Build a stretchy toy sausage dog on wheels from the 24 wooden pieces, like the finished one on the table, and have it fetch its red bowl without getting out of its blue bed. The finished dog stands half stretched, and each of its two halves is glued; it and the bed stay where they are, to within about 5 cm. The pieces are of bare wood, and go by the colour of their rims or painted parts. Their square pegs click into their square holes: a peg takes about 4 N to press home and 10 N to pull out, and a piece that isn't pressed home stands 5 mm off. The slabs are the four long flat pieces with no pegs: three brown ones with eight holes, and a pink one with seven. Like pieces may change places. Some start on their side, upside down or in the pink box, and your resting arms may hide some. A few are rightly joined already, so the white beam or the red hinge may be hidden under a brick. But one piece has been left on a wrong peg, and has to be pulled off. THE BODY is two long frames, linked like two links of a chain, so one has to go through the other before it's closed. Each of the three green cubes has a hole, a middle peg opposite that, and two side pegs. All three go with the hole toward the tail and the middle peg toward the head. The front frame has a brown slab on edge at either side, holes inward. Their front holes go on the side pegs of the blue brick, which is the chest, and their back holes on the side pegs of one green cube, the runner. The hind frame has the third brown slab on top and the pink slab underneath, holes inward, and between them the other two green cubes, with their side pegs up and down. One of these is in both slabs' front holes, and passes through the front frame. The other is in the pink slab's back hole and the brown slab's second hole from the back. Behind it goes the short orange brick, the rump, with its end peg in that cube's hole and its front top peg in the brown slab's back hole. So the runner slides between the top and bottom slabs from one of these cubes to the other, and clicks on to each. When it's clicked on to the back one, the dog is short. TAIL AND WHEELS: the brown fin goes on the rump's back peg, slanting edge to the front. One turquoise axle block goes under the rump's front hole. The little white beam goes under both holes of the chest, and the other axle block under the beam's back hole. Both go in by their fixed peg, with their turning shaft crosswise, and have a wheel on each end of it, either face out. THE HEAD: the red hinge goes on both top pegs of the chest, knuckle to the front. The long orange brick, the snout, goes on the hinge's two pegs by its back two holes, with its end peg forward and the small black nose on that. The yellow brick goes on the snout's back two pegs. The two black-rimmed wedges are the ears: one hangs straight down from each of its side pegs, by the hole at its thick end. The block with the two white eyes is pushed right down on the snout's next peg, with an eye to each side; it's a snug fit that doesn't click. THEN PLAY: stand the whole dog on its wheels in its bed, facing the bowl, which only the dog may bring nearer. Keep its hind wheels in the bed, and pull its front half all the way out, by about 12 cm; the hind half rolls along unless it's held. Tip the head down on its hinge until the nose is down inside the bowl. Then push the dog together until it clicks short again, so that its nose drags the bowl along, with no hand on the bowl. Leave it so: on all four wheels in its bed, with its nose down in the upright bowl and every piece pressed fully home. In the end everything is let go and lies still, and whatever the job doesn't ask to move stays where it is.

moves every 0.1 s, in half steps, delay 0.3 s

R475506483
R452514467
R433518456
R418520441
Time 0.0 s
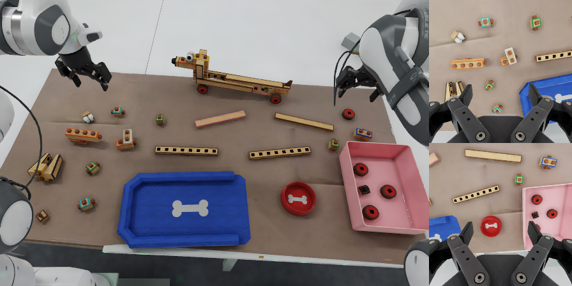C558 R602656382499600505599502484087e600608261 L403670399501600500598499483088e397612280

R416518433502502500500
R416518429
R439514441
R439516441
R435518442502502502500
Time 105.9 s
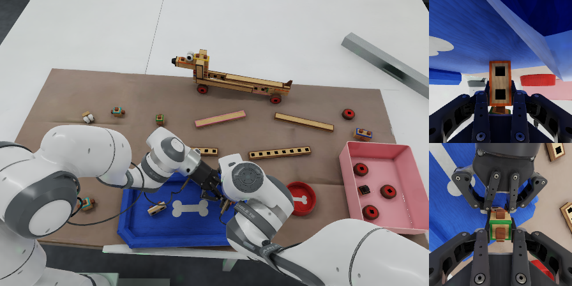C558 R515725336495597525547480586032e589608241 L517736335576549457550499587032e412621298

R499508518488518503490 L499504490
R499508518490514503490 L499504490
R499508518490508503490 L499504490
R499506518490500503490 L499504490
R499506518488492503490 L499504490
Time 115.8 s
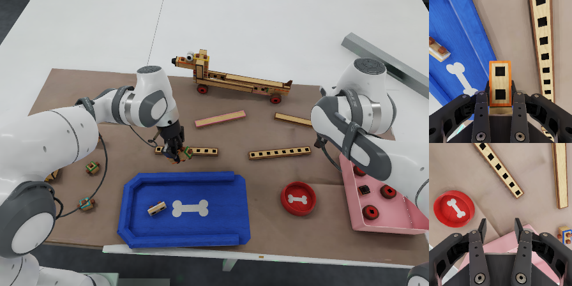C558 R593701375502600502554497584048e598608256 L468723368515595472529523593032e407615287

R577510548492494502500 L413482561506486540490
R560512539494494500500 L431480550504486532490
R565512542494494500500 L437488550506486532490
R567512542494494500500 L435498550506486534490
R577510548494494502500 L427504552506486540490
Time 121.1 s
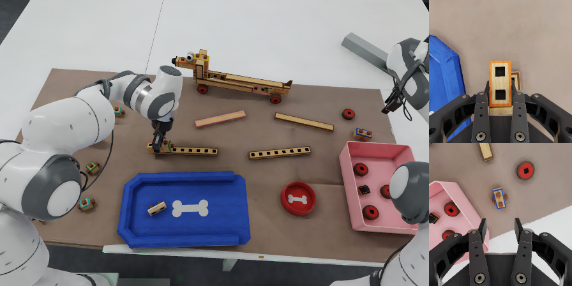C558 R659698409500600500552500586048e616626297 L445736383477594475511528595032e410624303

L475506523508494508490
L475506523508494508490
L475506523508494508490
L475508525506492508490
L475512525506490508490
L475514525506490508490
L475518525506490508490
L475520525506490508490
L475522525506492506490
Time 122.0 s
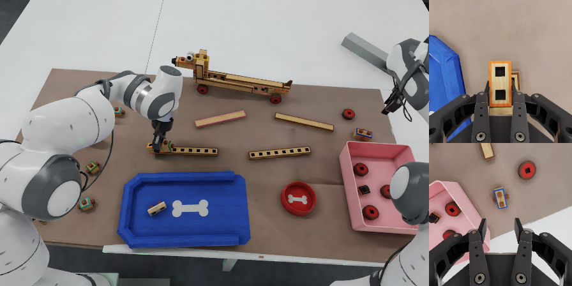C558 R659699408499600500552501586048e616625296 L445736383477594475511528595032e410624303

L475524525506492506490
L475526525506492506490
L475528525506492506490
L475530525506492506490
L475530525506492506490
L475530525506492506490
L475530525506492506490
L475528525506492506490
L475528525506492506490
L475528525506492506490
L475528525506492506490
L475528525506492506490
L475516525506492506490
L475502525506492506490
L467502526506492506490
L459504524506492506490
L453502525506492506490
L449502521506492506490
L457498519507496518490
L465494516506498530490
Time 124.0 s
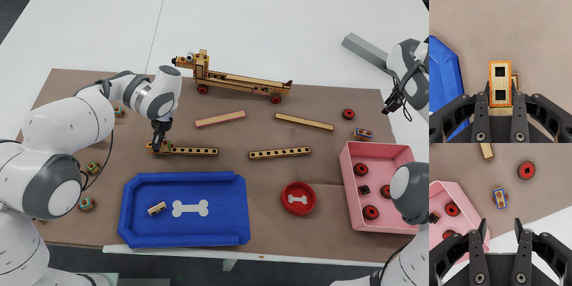C558 R659699408499600500552500586048e616625296 L445736384477594475509528596032e410624303

L475486513506500538490
L481486511506498542490
L481486513506496540490
L481486513506496536490
L483486517505494526490
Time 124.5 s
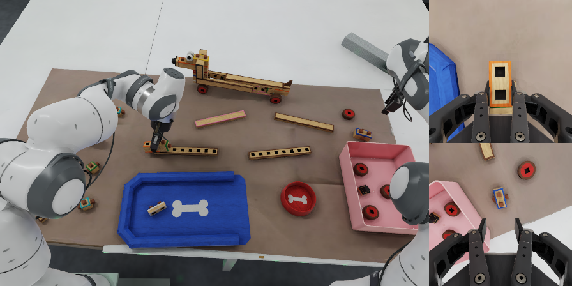C558 R659699408500600500552500585048e616625296 L442738385468592477509527596032e412626305

L483488523505492518490
L483488525505490512490
L482488531507490510490
L482490537507490510490
L482490535509492510490
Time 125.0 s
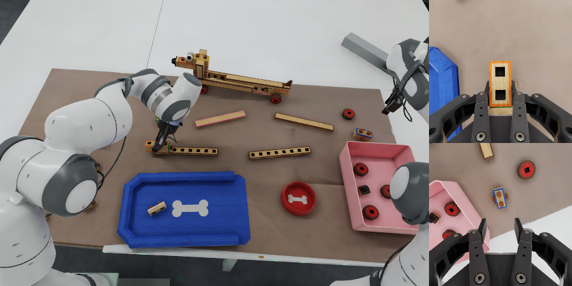C558 R659699408500600500552500585048e616625296 L442737385455586478508529595032e416629307

L482490531509492510490
L480490527508492508490
L479490523508492508490
L479490523508492508490
L479490521508494508490
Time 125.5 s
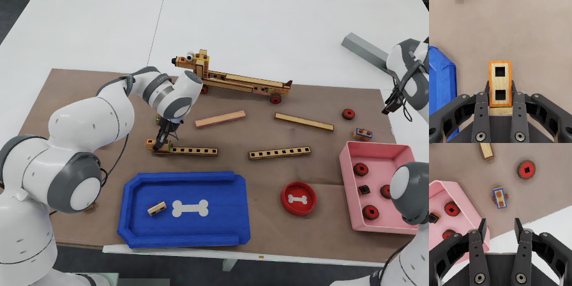C558 R659699408500600500552500585048e616625296 L443737387455586477506529595032e417631309

L479490521508494508490
L479490521508494508490
L479490521508494508490
L481490519506494508490
L483490517506494508490
L489488515506496506490
L494486508
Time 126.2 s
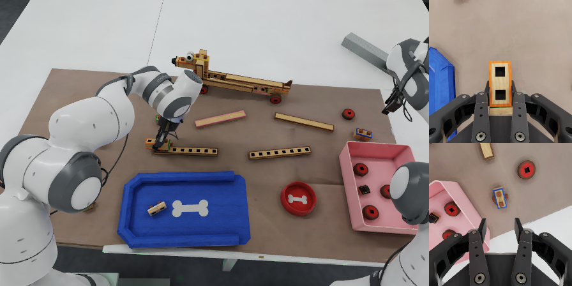C558 R659699408500600500552500585048e616625296 L442737388454586477506529596032e417631309

L498484502
L500486498
L498490494
L498492494
L496494494
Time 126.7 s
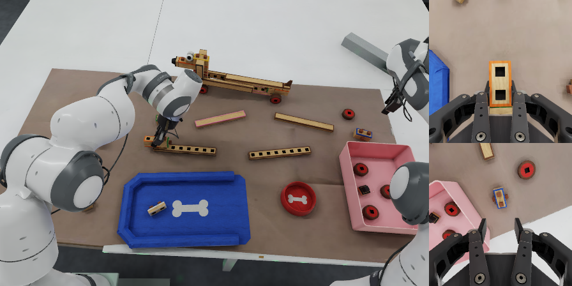C558 R659699408500600500552500585048e616625296 L441737391452585479503526597032e417632310

L496494494
L498494494
L498496496
L498498496
L498500496
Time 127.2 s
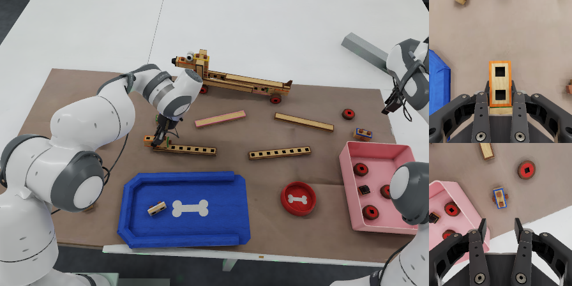C558 R659699408500600500552500585048e615625296 L441736391452585479502526597032e417632310

L498502496
L498502496
L498502496
L500502496
L500502498506500500490
L500502502514500499490
L502504502522500499490
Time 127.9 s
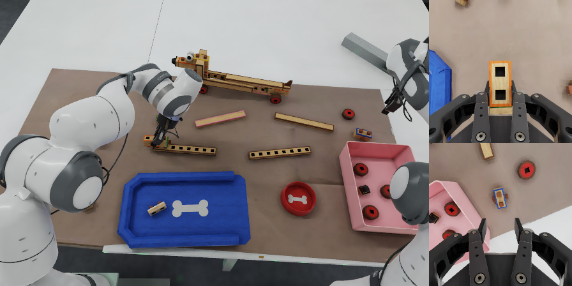C558 R659699408500600500552500585048e615625296 L440736390452585479502526597032e417631310

L502504500526500500490
L500502498526500500490
L500502496522500501490
L500502498520500501490
L500502500518498499490
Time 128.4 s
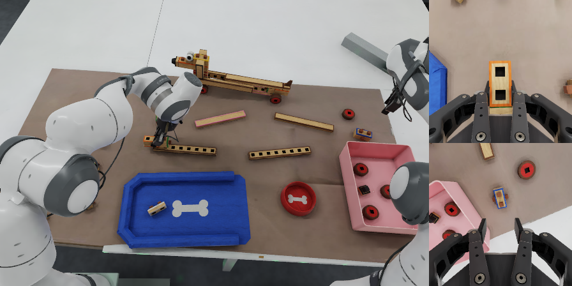C558 R659699408500600500552500585048e616626296 L440737390452586486503518598032e416628307

L502504502518498499490
L502504502518500499490
L502502504516500499490
L502502502516500499490
L502502504514500499490
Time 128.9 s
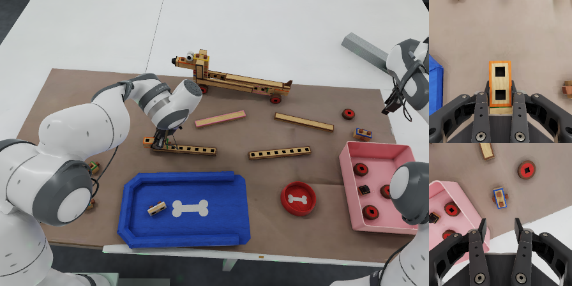C558 R659699408500600500552500585048e616626296 L440737389451587494502509600032e415625302

L502502504514500499490
L502502504510498499490
L502502506508498500490
L504502506506498500490
L505502510
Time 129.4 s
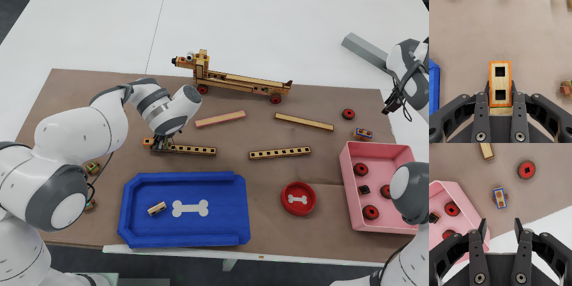C558 R659699408500600500552500585048e616626296 L440737389451587500503501600032e415623299

L504502508
L504502506
L502502504
hold
hold
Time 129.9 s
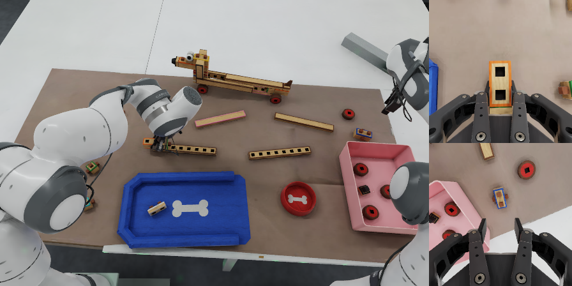C558 R659699408500600500552500585048e616626296 L440737389451587502502499600032e415622299

hold
L500496500
L500492500
L500484500
L500476500
L500478500
L500480498
L498486496
L498490496
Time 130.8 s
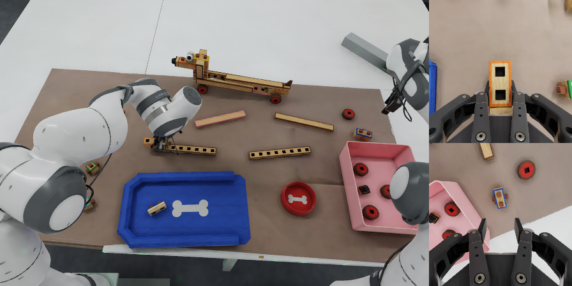C558 R659699408500600500552500585048e616626296 L440736390451587503502497600032e415622298

L498492494
L498492494
L498492496
L500492496
L502494498
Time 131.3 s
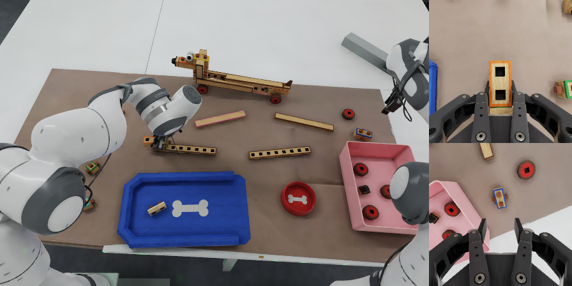C558 R659699408500600500552500585048e616626296 L440735390452587504502497600032e414622298

L504498500
hold
hold
hold
hold
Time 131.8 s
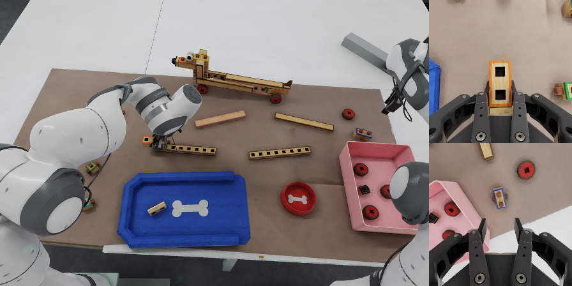C558 R659699408500600500552500585048e616626296 L440734389451587503502497600032e414621297

hold
L502504500
L502504500
L502504500
hold
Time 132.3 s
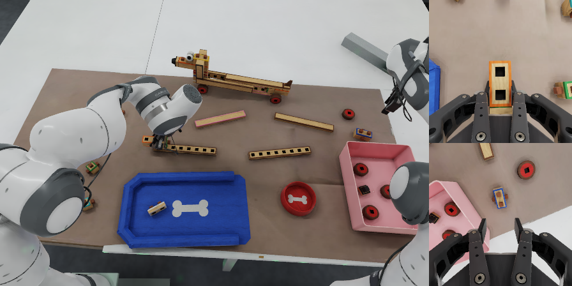C558 R659699408500600500552500585048e616626296 L440734389451587503502498600032e414621297

hold
hold
hold
hold
hold
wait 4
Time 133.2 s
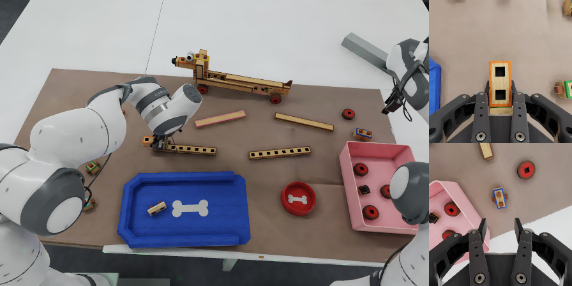C558 R659699408500600500552500585048e616626296 L440734389451587503502498600032e414621297

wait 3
L500502500489502491490
L502506502477504481490
L500508506468506474490
L499510510466508470490
L501514512464508470490
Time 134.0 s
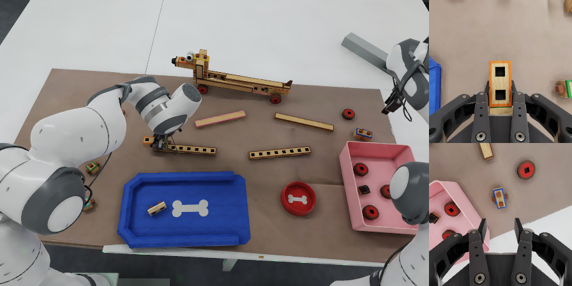C558 R659699408500600500552500585048e616626296 L441734389453588500502501600032e414622298

L505516510464508470490
L508512508475506479490
L510510507485502489490
L510506503494500496490
L510502499
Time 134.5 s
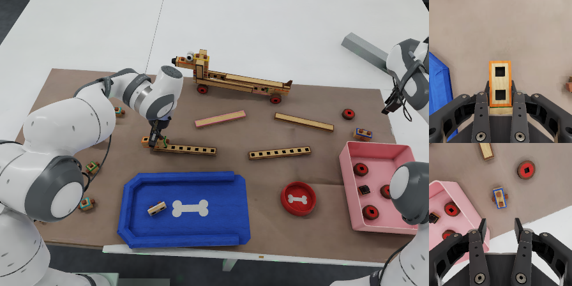C558 R659699408500600500552500585048e616626296 L440736390470594481509522597032e411624303

L508498498
L504498498
hold
hold
hold
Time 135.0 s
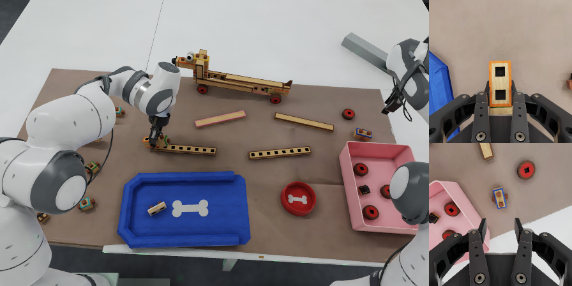C558 R659699408500600500552500585048e616626296 L441737390473594477511526596032e411626306

hold
L500504500
L500508498502498498490
L500512498
L498514500
L498516500
L500516500
L500516500
L500514500
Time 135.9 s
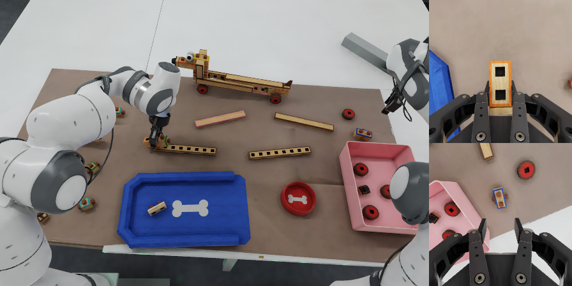C558 R659699408500600500552500585048e616626296 L441737390474594477511527596032e411626306

L500514500
L500514500
L500514500
L500514500
L500514500
L500514500
L500514500
L500514500
L500514500
L500514500
L500510500
L500506500
L492506500
L484506501
L478506501
L470506502
L476504499503502512490
L482502497503506524490
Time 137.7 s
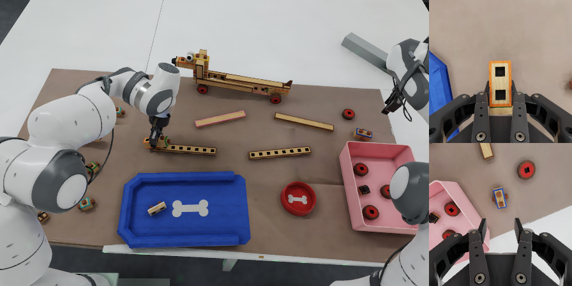C558 R659699408500600500552500585048e616626296 L441738390474594476510527596032e411627307

L488498495504508534490
L490496495504506540490
L492496498504506540490
L492496504502504536490
L493498514502502528490
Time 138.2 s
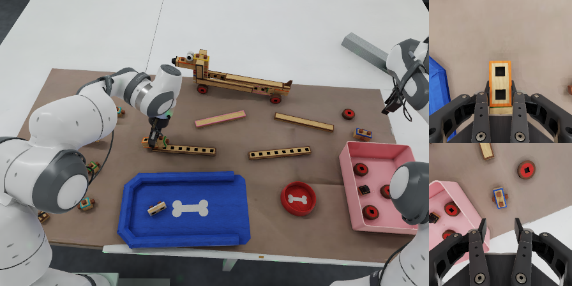C558 R659699408500600500552500585048e616626296 L439739390468592478510526596032e411627307

L493498522503500520490
L494498526503500514490
L494500532505500510490
L494500536505500510490
L494500534505502510490
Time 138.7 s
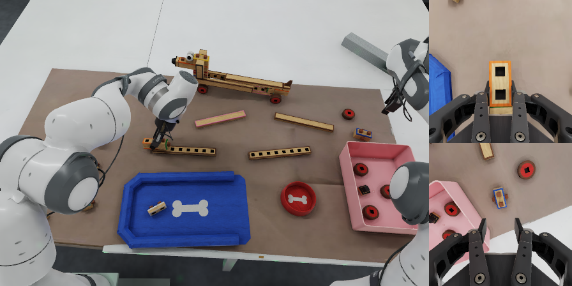C558 R659699408500600500552500585048e616626296 L440738389455587479509528596032e416630308

L494500530505502510490
L492500527505502510490
L491500525505502510490
L491500523505502510490
L491500523505502510490
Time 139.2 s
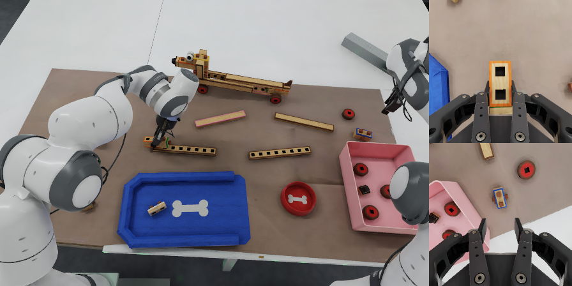C558 R659699408500600500552500585048e616626296 L440738391455587478508528596032e416631310

L493500518504502508490
L495500512504500506490
L494500506
L496500502
hold
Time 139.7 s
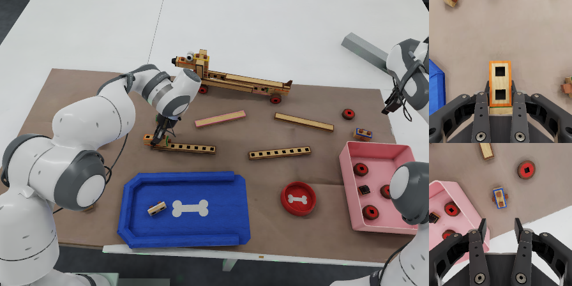C558 R659699408500600500552500585048e616626296 L440738393452585480508527596032e418633311

hold
L500502498508500500490
L500504498514500499490
L500506496522502499490
L499508490526502497490
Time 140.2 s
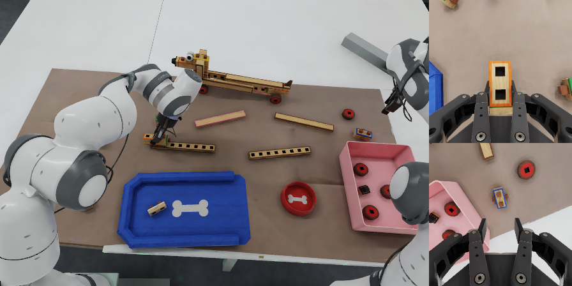C558 R659699408500600500552500585048e616626296 L439738394451585481507526596032e418633311

L499508484524502497490
L499508482522502495490
L499508482520502495490
L499508482518502497490
L499508482516502497490
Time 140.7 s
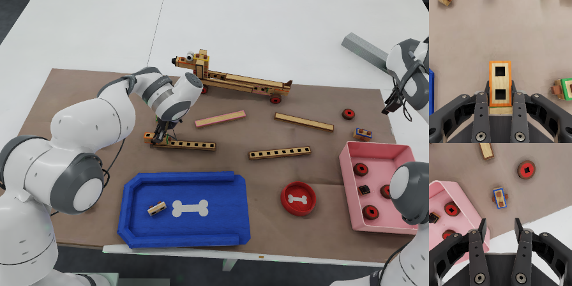C558 R659699408500600500552500585048e616626296 L440738396450586490506515599032e417630308

L497508480516502497490
L497506480514502497490
L497506480514502497490
L497506478512502497490
L497506478510502497490
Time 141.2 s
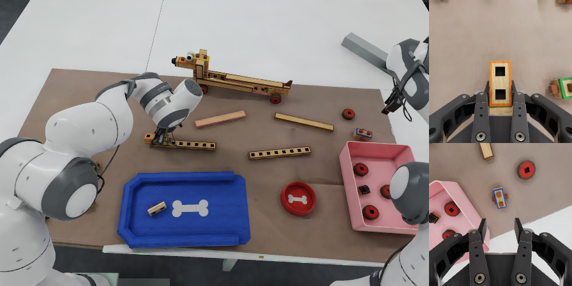C558 R659699408500600500552500585048e616626296 L440739396451587499507505600032e417627305

L497506478508502496490
L497506478
L497506478
L497504478
L497504478
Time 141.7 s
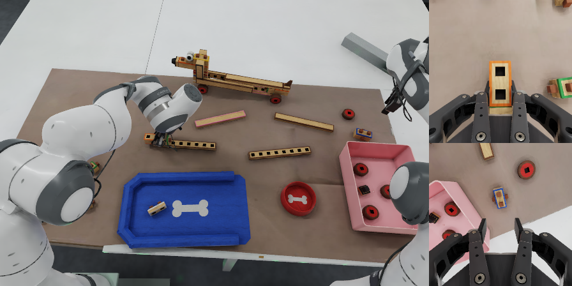C558 R659699408500600500552500585048e616626296 L440739396451587504507500600032e416625303

L497504478
L497504478
L497504478
L497510486502500502490
L498514492504500504490
L495520488504500506490
L495528482
L495532480
L493536478496500500490
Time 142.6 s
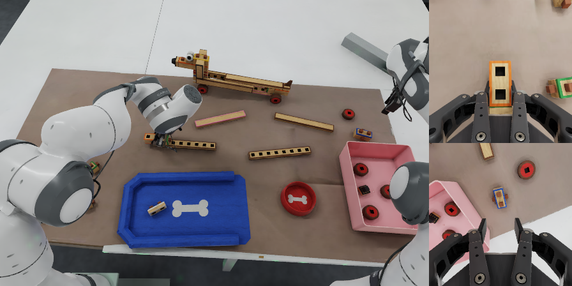C558 R659699408500600500552500585048e616626296 L440739396450587506507497600032e416625302

L493540476492500500490
L493540474490498499490
L492546472486498497490
L490550473480498495490
L490554471478498493490
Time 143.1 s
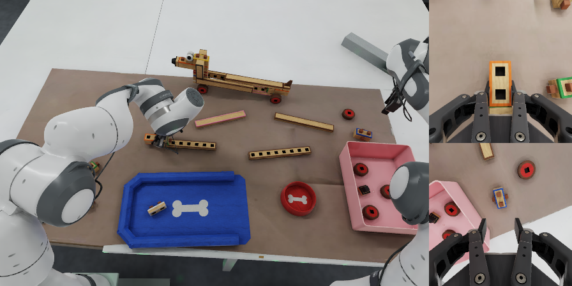C558 R659699408500600500552500585048e616626296 L440740396449586507507496600032e417625302

L490556471474498494490
L490556469476498493490
L490556469478498493490
L490556469480498493490
L490556469482498493490
L490556469482498493490
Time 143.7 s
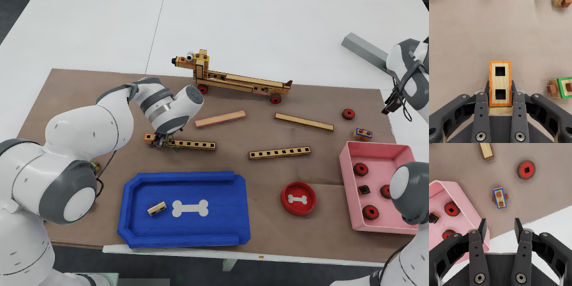C558 R659699408500600500552500585048e616626296 L440740396449586505507499600032e417626303

L490556469482498495490
L490556469482498495490
L490556469482498495490
L490552471486498495490
L493546474492498494490
L493540476496498494490
L493536480502500494490
L495530482506500494490
L495524486512500493490
L495522488512500493490
L495526484508502498490
L493532482504502502490
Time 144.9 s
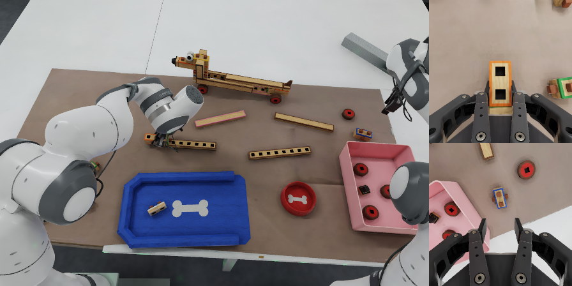C558 R659699408500600500552500585048e616626296 L440740396449586505507498600032e417626303

L493536480502502504490
L493540480490500505490
L493544480478500503490
L493546480472500500490
L493548480470500496490
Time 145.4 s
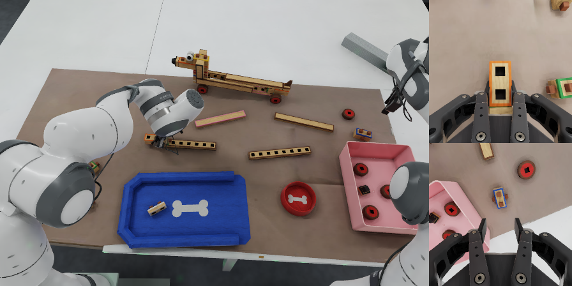C558 R659699408500600500552500585048e616626296 L440740396449585509507494600032e417625302

L493548480467500492490
L493550478467500490490
L493552478471498486490
L493552476475498481490
L493552476489498483490
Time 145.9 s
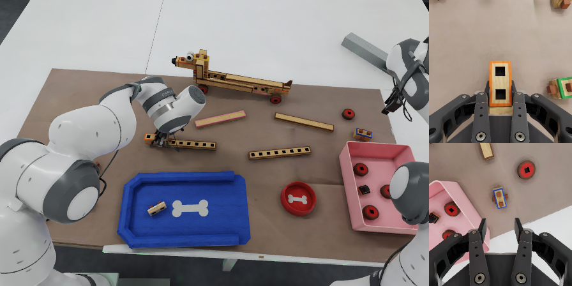C558 R659699408500600500552500585048e616626296 L440740396447585503507501600032e418627304

L495550474501498486490
L494554472506500492490
L492556470508500496490
L492560468502500498490
L492566466496500500490
